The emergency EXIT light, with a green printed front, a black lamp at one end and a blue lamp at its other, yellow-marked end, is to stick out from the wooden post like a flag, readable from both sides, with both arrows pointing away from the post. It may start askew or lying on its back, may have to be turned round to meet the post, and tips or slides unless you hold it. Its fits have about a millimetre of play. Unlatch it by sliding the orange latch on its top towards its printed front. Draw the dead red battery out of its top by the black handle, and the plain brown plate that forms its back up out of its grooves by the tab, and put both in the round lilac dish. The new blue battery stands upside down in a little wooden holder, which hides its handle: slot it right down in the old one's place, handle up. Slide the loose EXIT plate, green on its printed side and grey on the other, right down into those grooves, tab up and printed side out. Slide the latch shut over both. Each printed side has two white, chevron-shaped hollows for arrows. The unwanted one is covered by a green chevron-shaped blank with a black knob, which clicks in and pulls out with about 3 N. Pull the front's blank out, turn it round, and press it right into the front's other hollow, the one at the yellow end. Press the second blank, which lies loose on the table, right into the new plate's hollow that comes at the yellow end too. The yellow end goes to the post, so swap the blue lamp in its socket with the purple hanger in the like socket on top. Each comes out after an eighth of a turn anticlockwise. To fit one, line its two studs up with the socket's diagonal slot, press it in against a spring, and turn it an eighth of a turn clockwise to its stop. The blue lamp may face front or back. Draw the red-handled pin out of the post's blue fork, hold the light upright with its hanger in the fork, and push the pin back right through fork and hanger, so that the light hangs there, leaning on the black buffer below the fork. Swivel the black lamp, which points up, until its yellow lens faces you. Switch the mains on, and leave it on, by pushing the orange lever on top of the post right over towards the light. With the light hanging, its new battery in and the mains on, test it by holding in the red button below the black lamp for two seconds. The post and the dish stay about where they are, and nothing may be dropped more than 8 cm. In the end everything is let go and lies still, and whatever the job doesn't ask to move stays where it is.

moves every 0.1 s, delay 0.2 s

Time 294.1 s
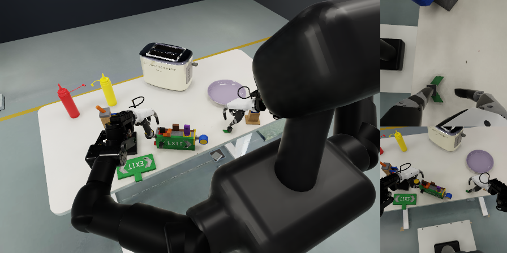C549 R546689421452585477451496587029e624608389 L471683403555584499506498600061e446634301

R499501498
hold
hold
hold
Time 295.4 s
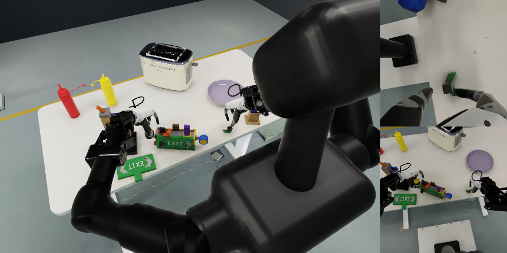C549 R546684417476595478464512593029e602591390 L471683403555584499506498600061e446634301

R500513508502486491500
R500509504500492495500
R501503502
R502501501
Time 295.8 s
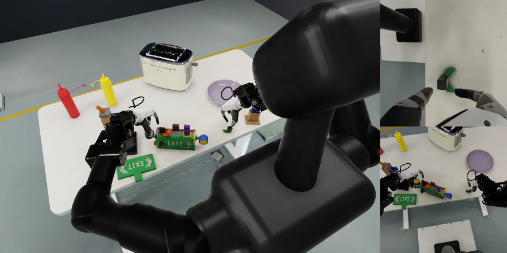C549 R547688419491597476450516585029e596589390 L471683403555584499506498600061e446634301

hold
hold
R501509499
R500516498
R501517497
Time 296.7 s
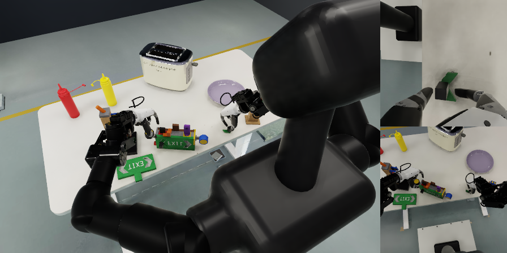C549 R547695418492597475450518585029e593593391 L471683403555584499506498600061e446634301

hold
hold
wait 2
R500500500501500500467
R500500500500500500467
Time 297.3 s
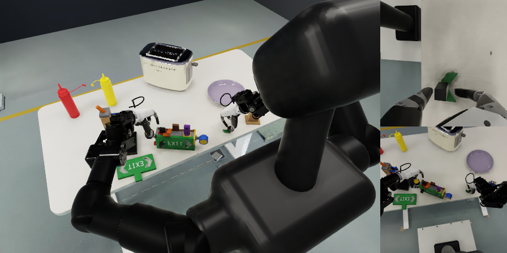C549 R547695418492597476449517585029e592592390 L471683403555584499506498600061e446634301

R500500499500500500492
R500500500500500500491
R500500500500500500491
hold
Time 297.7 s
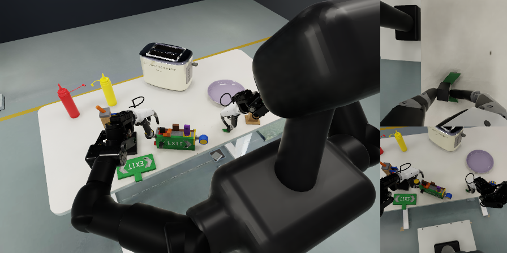C549 R547695418493597476449517585014e591592390 L471683403555584499506498600061e446634301

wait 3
R496492501501499501491
R492485502502497501491
R476482505505491502491
R462483506508486503491
R449485503507480502491e473496493
R442486500505476501491e469500493
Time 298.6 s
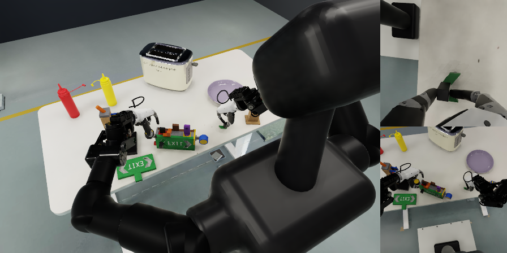C549 R541689420493598480442512580014e589590389 L471683403555584499506498600061e446634301

R444497500501476498491
R447507499496476496491
R460516501494481496491
R471519503494486497491
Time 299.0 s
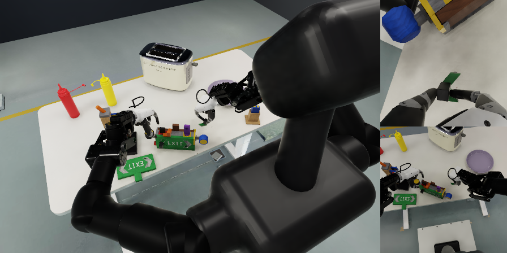C549 R515687420502598481415512552014e577593387 L471683403555584499506498600061e446634301

R486519502497493498491
R496516501
R500510500e504511504
R500503500e505507504
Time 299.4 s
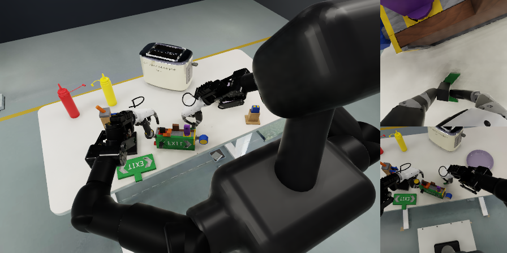C549 R508693421507597476410516541014e570603386 L471683403555584499506498600061e446634301

hold
hold
hold
hold
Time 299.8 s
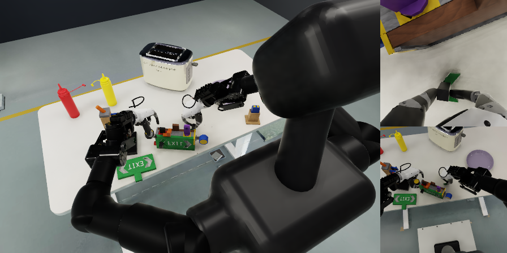C549 R508694421507597477410516541014e570605387 L471683403555584499506498600061e446634301

R500501500500500500527 L500500500500500500470
R500501500500500500527 L500500500500500500470
R500500500500500500515 L500500500500500500489
R500500500500500500505
hold
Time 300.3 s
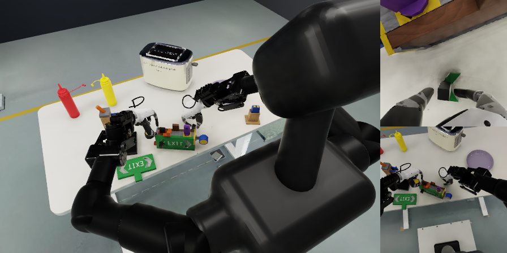C549 R508694421507597476410517541028e571605387 L471683403555584499506498600035e446633301

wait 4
R499488503 L505487503500506502500
R498477505 L510474505501512504500
R503475507498503503500 L520460510503518508500
R510480507496505505500 L527456512504521510500
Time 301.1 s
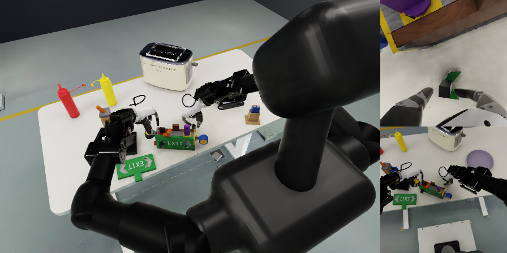C549 R508692421508597476410517541028e572603387 L472680403553585495512498599035e447631303

R525480510492510509500 L536463516505520511500
R534477512488514513500 L539477517505516511500
R543475516486516515500e564493511 L541497517505512510500
R545473516485517516500e567497506 L538511518505508509500
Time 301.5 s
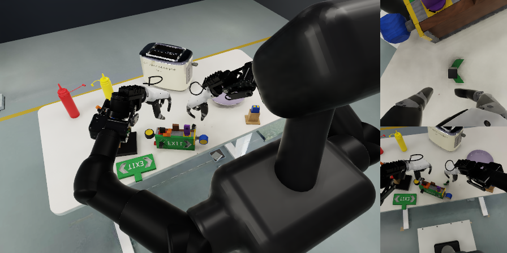C549 R515683424495594467414512549028e582598390 L484665407538592488539496592035e450622313

R548474516485519516500 L536530517503504509500
R548474515485519517500 L533542518503501508500
R548474515485518517500 L528551515502499506500
R548475516485518516500 L522554514501497506500
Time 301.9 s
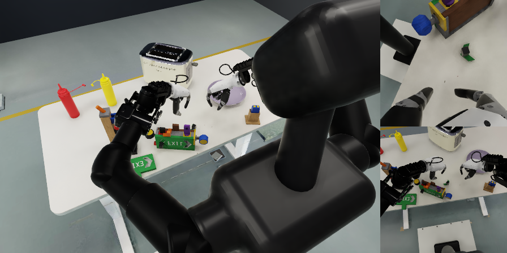C549 R533673430464581453426506567029e606596391 L498672416523597491548496588035e457623322

R547475516485518516500 L516549511501497505500
R547475516486518516500 L513543508501498503500
R548475516486518516500 L506524504
R548475516485518516500 L503509500
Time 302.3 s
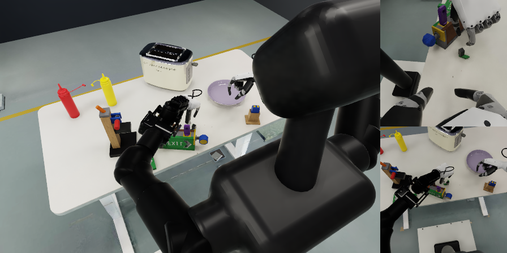C549 R552663436434557450444507582029e625597386 L506691422516599495545497589035e466632327

R546476516486518515500
R545476515487517515500e525508483
R538480512489514513500e520508486 Le500495502
R534486511490512510500 Le500494502
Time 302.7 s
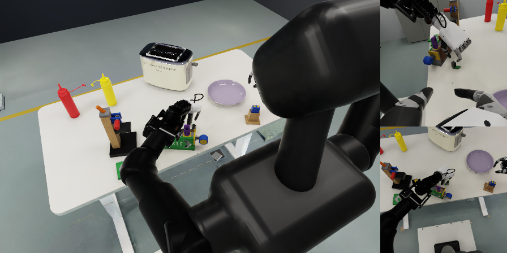C549 R570652441413528460463515592029e636598380 L507695422515599495544498590035e469634328

R518494505495506505500
R506499502
hold
hold
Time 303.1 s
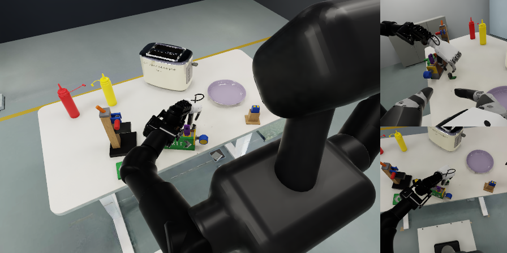C549 R581648444406514470473522594029e641600376 L507696422515599495545498589035e469633329

hold
hold
hold
hold
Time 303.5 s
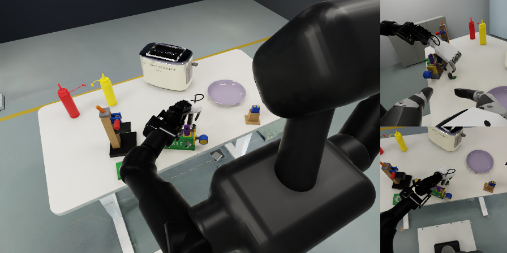C549 R581648444406514470473522594029e641600376 L507696422515599495545498590035e469633329

L501508500
L502516499
L504518497
L503515498
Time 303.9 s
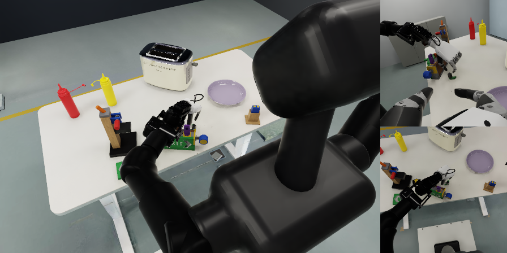C549 R581648444406514470473522594029e641600376 L507697423515599495544497590035e469633329

L502508499
L502504498
L502502498
L502502498
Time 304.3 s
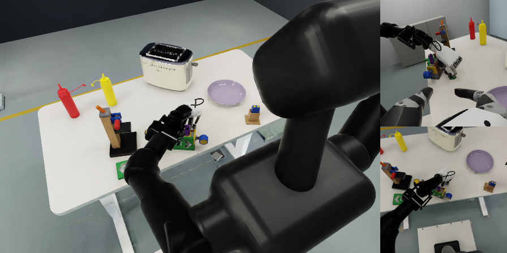C549 R581648444406514470473522594029e641600376 L507701422515599495544498590035e470636329

L501502499
L501502499
L501501499
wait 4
L501500500499499500466
L501500500499499500466
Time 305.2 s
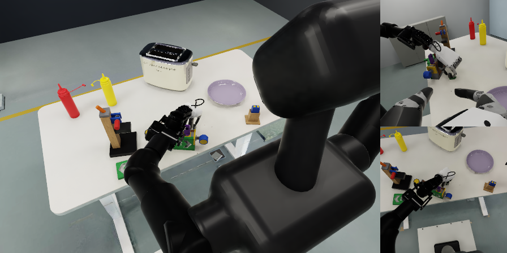C549 R581648444406514470473522594029e641600376 L508702422515599495544498590035e470636329

L500499501500500500491
L499499501500500500491
L499499501500500500491
hold
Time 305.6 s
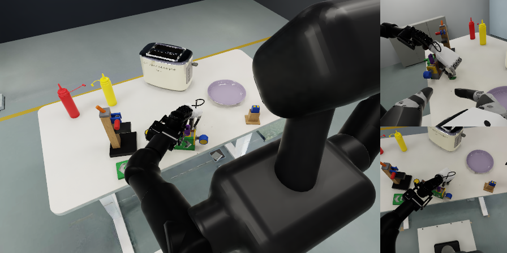C549 R581648444406514470473522594029e641600376 L508702422515599494544499590015e471636329

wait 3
L500493500
L500485500
L499488501
L499496501
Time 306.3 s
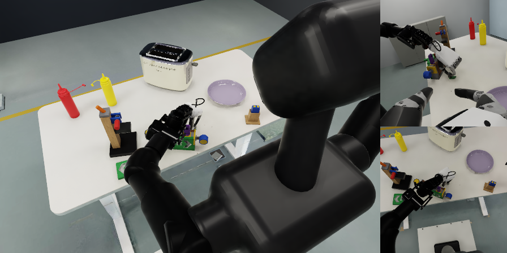C549 R581648444406514470473522594029e641600376 L508700422515599494544499590015e470635329

hold
hold
Le502514495
Le507528492
L503502498e511529492
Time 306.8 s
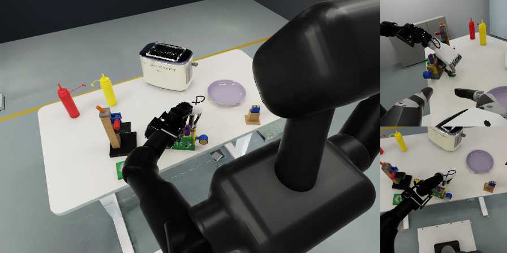C549 R581647444406514470473522594029e641600376 L508698422514599495544499590015e470635329

L502501498499499497491
L502505495498499497491
L501507494497499498491
L499505496
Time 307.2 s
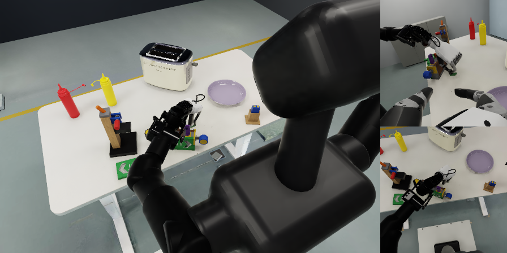C549 R581647444406514470473522594029e641600376 L508697423515599496545497589015e472641327

L501503498
L500502498
L499502499
hold
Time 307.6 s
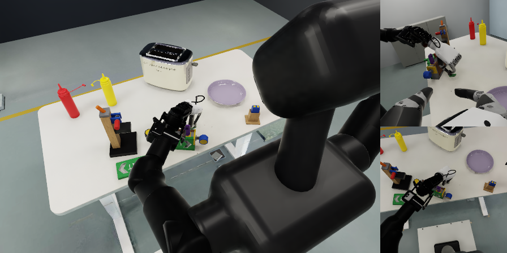C549 R581647444406514470473522594029e641600376 L508698422515599494544498590015e473643327

hold
L504483505503503500491
L507466510506505499491
L505449509509506498491
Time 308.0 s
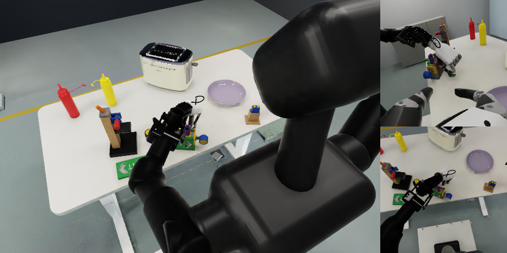C549 R581647444406514470473522594029e641600376 L508697422516599495545498590015e472642327

L503443505509507496491e479473499
L496447494508505496491e471474491
L488453484508503499491
L483465470506500497491
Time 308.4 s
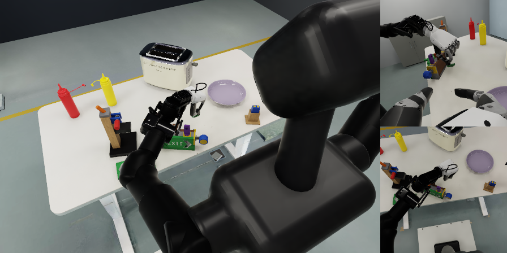C549 R581647444406514470473522594029e641600376 L511678424521598504552486584015e466636326

L479473462504497496491
L471488454502493497491e466503452
L467495450501491497491e469504445
L464507449499488498491
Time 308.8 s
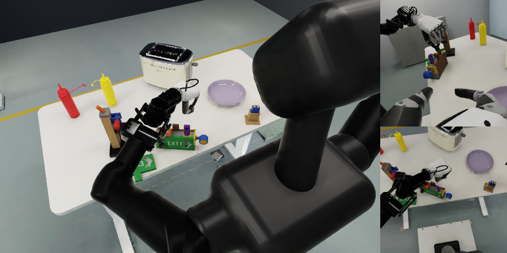C549 R581647444406514470473522594029e641600376 L502663410526596513548476585015e452634310

L463513452498486498491
L462523455496483498491
L461527459495481499491
L462534465493478499491
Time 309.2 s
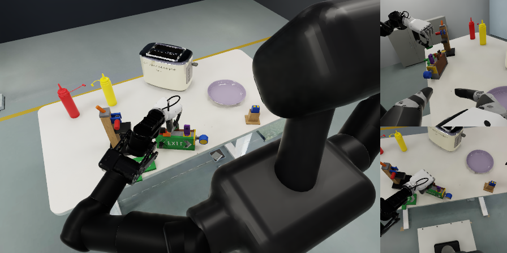C549 R581647444406514470473522594029e641600376 L489666392526595516532476592015e445637291

L462538471492476500491
L467541482490476501491
L470541491490475502491
L479534500491479502491
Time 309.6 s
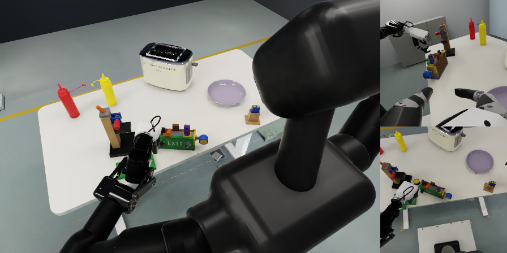C549 R581647444406514470473522594029e641600376 L469682379519597513494488599015e446643278

L485528504492484501491
L491521506496491501491e517523512
L496519504498496501491e516520504
L500513500
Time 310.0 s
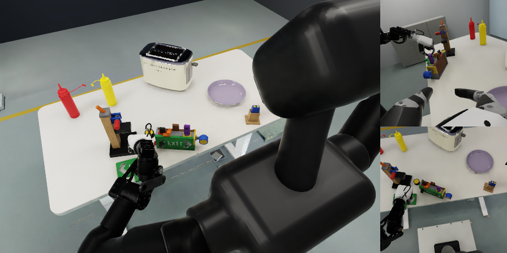C549 R581647444406514470473522594029e641600376 L461694379514599507472497596015e451651282

L500504499
hold
hold
hold
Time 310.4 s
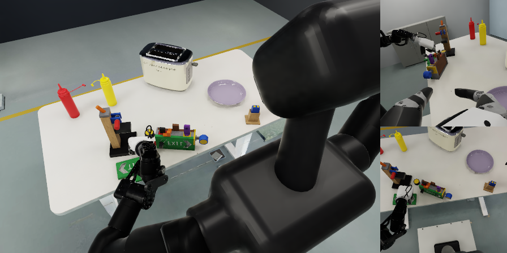C549 R581647444406514470473522594029e641600376 L461698379514599506470498595015e454655283

L499504500
L499507501500499500491
L499509500
L500508500e509510497
L500506500e511512497
L501509498
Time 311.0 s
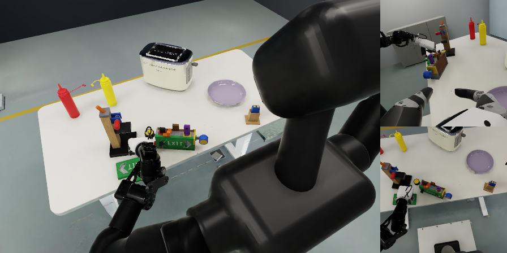C549 R581647444406514470473522594029e641600376 L460699380514599507469497595015e455656282

L501512497
L501512496
L501512495
L501512495497500499491e505505497
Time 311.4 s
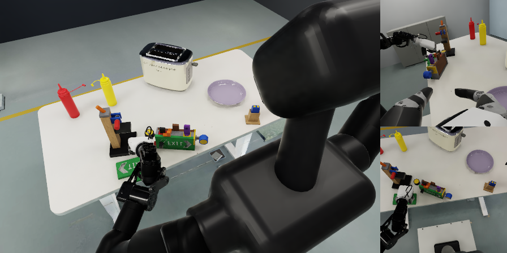C549 R581647444406514470473522594029e641600376 L460700381513599509469495595015e457658282

L500511495497500499491e505505497
L500511494497499499491
L500511493497499499491
L500511493496500499491
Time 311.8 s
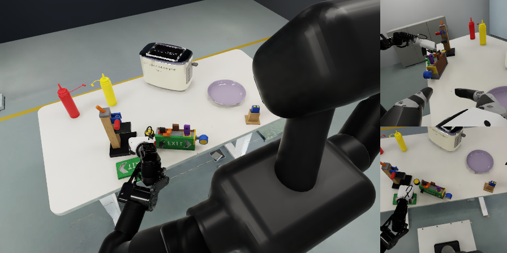C549 R581647444406514470473522594029e641600376 L461700381514599510469494595015e458659282

L500511493496500499491
L500511493496500499491
L500511494496500499491
L500511493496500500491
L499511493496500500491
L499511493496500499491
L500511493496500499491
L500511493496499500491
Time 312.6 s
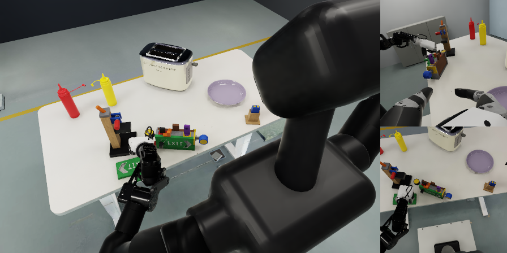C549 R581647444406514470473522594029e641600376 L461700381514598510469494595015e459660282

L499511493496499500491
L499511493496500500491
L500511493496500499491
L499510493496500499491
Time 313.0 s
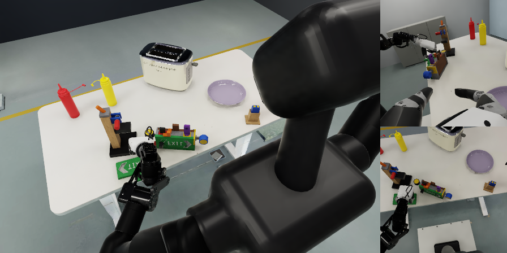C549 R581647444406514470473522594029e641600376 L461700381514598510469494595015e459660282

L499510496496500500491
L498511498496499500491
L501511496497496500491
L503510493497494500491
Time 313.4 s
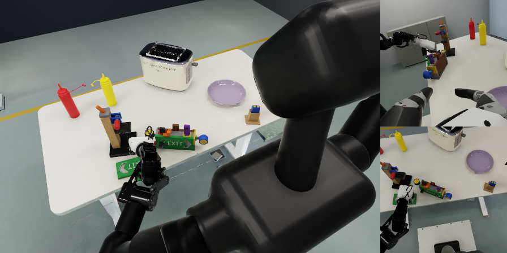C549 R581647444406514470473522594029e641600376 L461700382514598510469495595015e459660282

L502510490496499499491
L500510488496505499491e497498488
L497509490497506499491e494495489
L495510493497505499491
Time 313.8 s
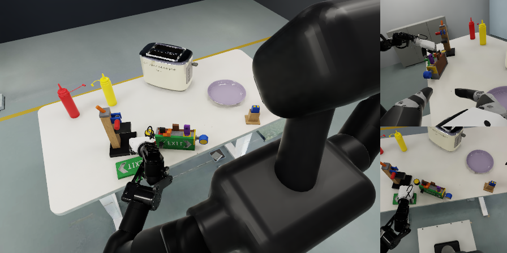C549 R581647444406514470473522594029e641600376 L461700381514599510468495595015e460661282

L495510495496502500491
L494509496496500501491
L496509498497497501491
L498509499497495500491
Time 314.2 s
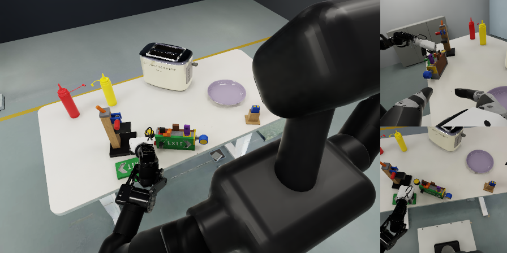C549 R581647444406514470473522594029e641600376 L461700381515598509473495596015e458660281

L499509495497497500491
L499508492497499500491
L499508492497499500491
L499508493497499500491
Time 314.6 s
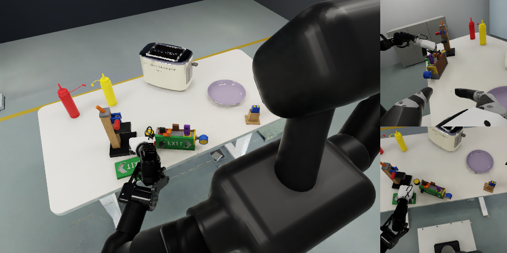C549 R581647444406514470473522594030e641600376 L461701381514598510469495595015e459661282

L500508494497500500491
L500508495497500500491
L500508495497500500491
L500508495497500500491
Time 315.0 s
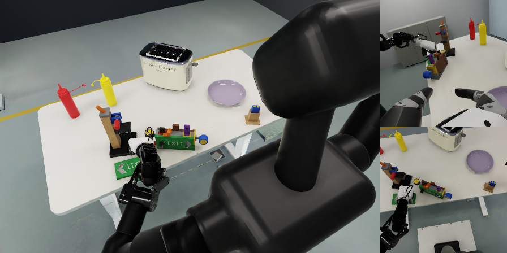C549 R581647444406514470473522594030e641600376 L461701381514599510469495595015e460661281

L500508495497500500491
L500508495497500500491
L500508495497500500491
L499508495497500499491
L499508495497500499491
L500508495497499500491
L500508495497499500491
L500508495
L499508494
L499508494
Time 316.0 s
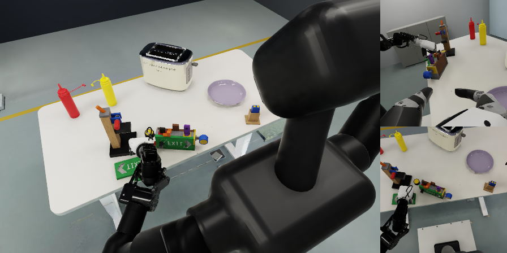C549 R581647444406514470473522594030e641599376 L461701381514599510469495595015e460661282

R488487494504497498500 L500506495497500500525
R476474488509493497500 L500504495497500500525
R464463483514490497500 L499504495498500500513
R459463480516489496500 L499500499500500500505
R453463477518487496500 L498491499
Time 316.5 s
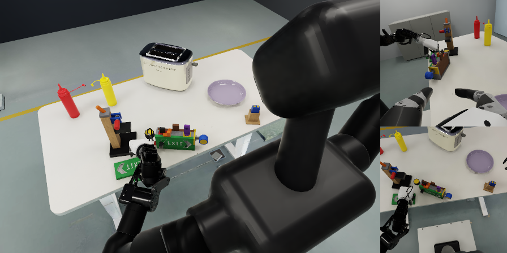C549 R573640440409522464467513593030e642597375 L461702379514599507469498595028e460661281

R451468475520486495500 L497481499
R447476472520486494500 L499474500503503500500
R444482471521486494500 L503473499506506501500
R443491470521485493500e481498516 L508471501509512501500
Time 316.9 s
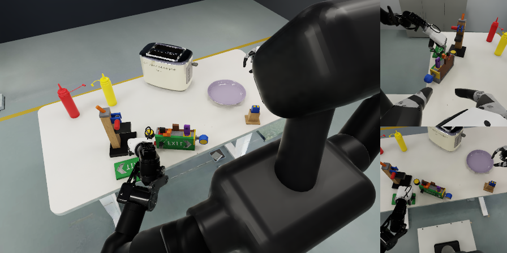C549 R556629432418538458452493587030e641594374 L461698379515599507470498595028e458660281

R443498470521484492500e475499519 L511471504511517500500
R445510470521485492500 L507473515508518499500
R445517470521485492500 L504475525505519498500
R447524470520485491500 L499479537501517494500
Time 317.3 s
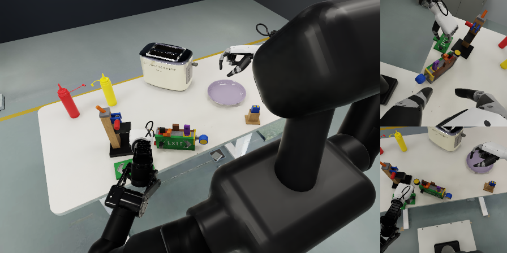C549 R530626420434563459432472567030e630592381 L466685382519597516492485599028e452652279

R450530472520486491500 L496487543497516492500
R453537473519486491500 L498496540493512488500
R456541474518487491500e452510515 L500504535490509486500
R460546477517488491500e452515512 L503509523490506488500
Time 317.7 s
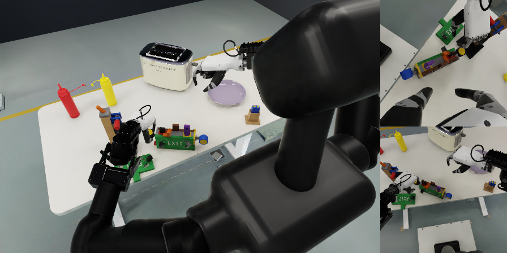C549 R509637410450582470416464542030e613592388 L468680397535594506514488598028e448643291

R461548477516488492500 L503509514491503490500
R465550480515489492500 L503506506495502494500
R469551481514490492500 L500500503
R474547484513491492500 L500498502
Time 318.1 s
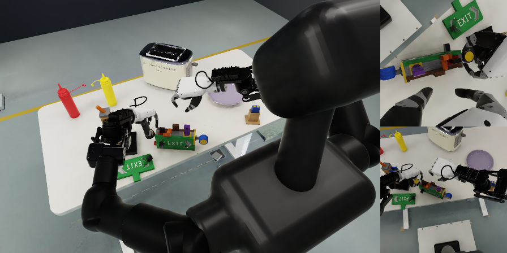C549 R495653403463592484408466521030e596596392 L470684402548588492519498598028e450639303

R478543486511492493500
R487524492506496497500
R496509496 Le498495500
Le498495500
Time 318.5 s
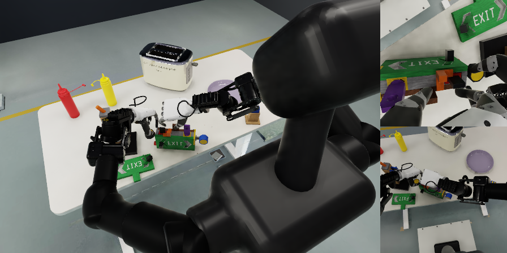C549 R484671397474596497404474504030e580602391 L470684402548587492520498598028e450639305

L497500500
hold
hold
hold
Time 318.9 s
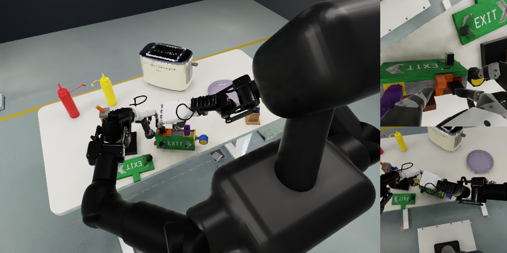C549 R484671397473596497404473504030e579603390 L470684402548587492520498598028e450638305

hold
hold
hold
R499508500 L500500500500500500540
